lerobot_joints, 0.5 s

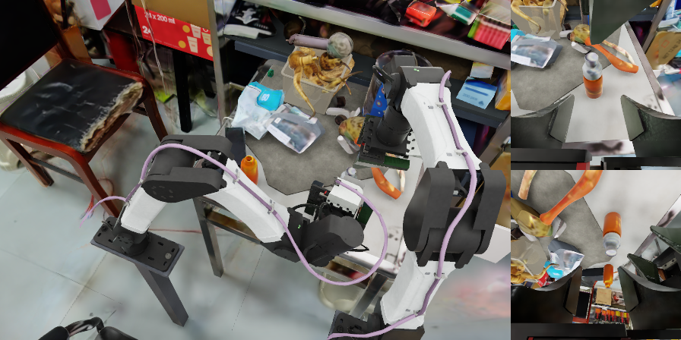R joints 20 103 97 -76 0 103, 335 -128 169, 13 5 -99, -98 -13 -13, 61. L joints -77 119 66 26 -71 -25, 250 -122 93, 99 -8 -15, -8 -100 -1, 78. Camera -251 -122 854, 53 23 -81, 39 -92 0
{"right_j1.pos": 20.5, "right_j2.pos": 102.8, "right_j3.pos": 97.1, "right_j4.pos": -76.3, "right_j5.pos": -0.1, "right_j6.pos": 102.6, "right_grip.pos": 70, "left_j1.pos": -77.3, "left_j2.pos": 119.4, "left_j3.pos": 65.9, "left_j4.pos": 26.3, "left_j5.pos": -71.0, "left_j6.pos": -25.0, "left_grip.pos": 90}

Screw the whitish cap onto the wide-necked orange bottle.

{"done": true}
